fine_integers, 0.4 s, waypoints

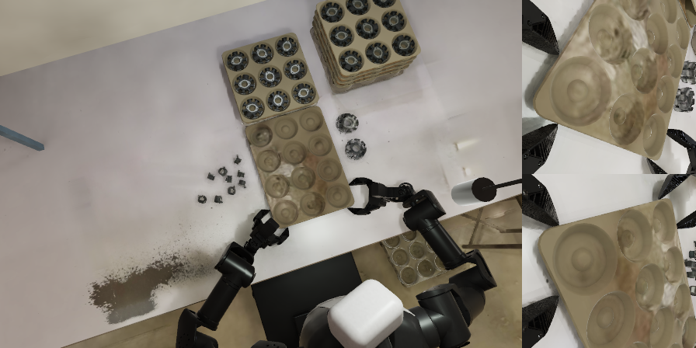R 401 -233 11, 28 64 -71, 91 -40 -1, 92. L 402 64 17, 33 -63 -70, -88 -47 1, 92. Camera 334 166 1464, 18 -6 -98, -31 -95 0
40143,-23290,1141,-21581,-14025,-8791,9240,40179,6394,1699,22127,-13201,9217,9240

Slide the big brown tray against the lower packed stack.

39958,-23743,1872,-21574,-14024,-8832,9237,39947,6883,2363,22083,-13204,9162,9240
